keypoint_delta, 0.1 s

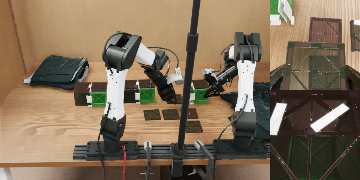R 339 819 1245, -75 66 -7, -10 -1 100, 78. L 175 780 1138, 59 80 3, 7 -2 -100, 74. Camera 862, 0 54 84, 100 0 0

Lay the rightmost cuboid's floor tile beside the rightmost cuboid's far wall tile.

R500500500499500509501500491 L495485464508494505513491494
